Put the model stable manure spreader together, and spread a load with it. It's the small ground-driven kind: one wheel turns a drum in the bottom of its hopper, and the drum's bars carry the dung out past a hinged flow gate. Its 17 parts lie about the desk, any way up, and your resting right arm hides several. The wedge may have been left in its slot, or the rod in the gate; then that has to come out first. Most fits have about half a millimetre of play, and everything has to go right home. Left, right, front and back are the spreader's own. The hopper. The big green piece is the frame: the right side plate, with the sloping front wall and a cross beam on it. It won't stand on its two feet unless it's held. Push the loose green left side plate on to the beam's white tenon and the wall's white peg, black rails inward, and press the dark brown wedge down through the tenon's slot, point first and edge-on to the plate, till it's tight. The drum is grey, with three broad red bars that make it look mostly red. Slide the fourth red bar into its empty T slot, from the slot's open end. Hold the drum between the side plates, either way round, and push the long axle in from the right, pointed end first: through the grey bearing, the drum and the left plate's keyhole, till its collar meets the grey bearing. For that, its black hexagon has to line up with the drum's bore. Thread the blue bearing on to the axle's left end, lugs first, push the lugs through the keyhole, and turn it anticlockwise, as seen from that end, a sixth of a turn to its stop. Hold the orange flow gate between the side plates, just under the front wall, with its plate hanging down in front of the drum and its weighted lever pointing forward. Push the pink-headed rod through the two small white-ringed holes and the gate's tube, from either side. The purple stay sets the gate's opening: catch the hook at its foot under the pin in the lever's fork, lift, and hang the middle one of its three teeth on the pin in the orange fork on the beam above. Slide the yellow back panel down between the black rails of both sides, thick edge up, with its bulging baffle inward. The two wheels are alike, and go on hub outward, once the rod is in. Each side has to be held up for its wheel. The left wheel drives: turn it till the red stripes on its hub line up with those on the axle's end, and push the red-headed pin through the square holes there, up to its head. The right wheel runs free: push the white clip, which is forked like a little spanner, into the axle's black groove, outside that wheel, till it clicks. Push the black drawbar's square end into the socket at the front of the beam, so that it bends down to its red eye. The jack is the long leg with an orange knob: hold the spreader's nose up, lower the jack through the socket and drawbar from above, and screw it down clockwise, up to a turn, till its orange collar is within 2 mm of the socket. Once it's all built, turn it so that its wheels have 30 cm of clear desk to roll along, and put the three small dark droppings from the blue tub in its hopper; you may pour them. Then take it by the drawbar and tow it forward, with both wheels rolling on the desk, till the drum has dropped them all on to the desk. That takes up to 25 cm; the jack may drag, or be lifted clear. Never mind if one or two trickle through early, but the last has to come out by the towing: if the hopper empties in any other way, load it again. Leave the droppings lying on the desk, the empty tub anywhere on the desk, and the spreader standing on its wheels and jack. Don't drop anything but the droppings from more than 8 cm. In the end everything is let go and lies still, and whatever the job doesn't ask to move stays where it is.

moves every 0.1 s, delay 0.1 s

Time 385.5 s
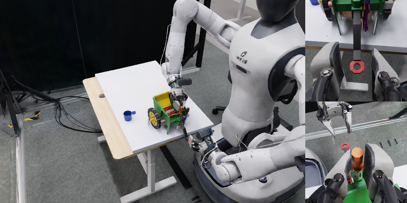C539 R539699473514537408402496483014e544600554 L551721452451512586587499549038e633656381

R499514501 L504518493496500498500
R500508500 L503511497
R500505499 L502509497498500499500
R500503499 L502510497
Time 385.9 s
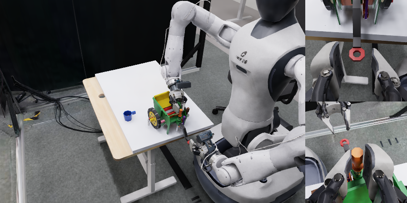C539 R539703474514537408401496483014e542604555 L552726450451517586587500550038e632657381

R500503500 L502511496498500499500
R500502500 L502509497
R500503499 L502507497498500499500
R500502499 L503507498
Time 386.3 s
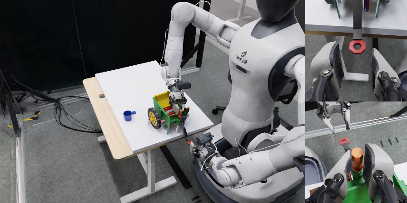C539 R539704474514537408401496483014e541605554 L553730449451519585587500550038e632657382

R501502499 L502507497498500499500
R501501499 L502507497
R501501499500499500514 L501504499
R500500499500499500509 L501502500
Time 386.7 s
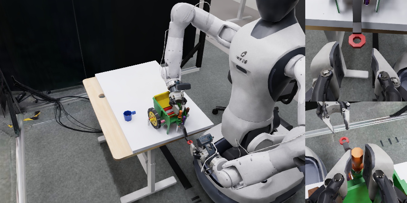C539 R539705474514537408402496483015e541606554 L553731448451521585587500550038e632658382

R500499499500499500506
hold
hold
hold
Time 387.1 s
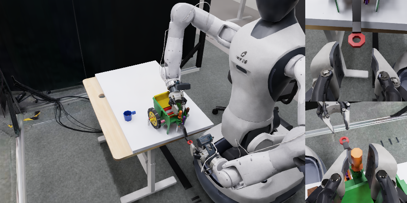C539 R539705474515537408402496482023e542603554 L554732448451521585587500550038e631658383

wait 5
R501492499504501501500 L493502510500501499500
R501483499509501501500 L487505519499502499500
R501483499514500502500 L486504521
R500488500517500503500 L488502516
R501491501518500504500e526467491 L493501508500500500463
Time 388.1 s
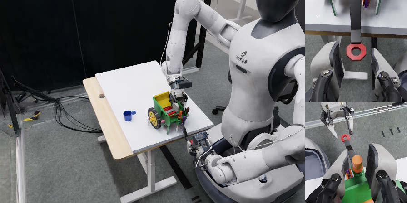C539 R539701473513551415402497483023e548594551 L550734455453522586588500548038e628660385

R500491500518500504500e526470491 L498500503500500500463
R500490499517500503500 L499500499500499500474
R500491500517500503500 L499500499500499500474
R499494502518500504500 L499500499500500500474
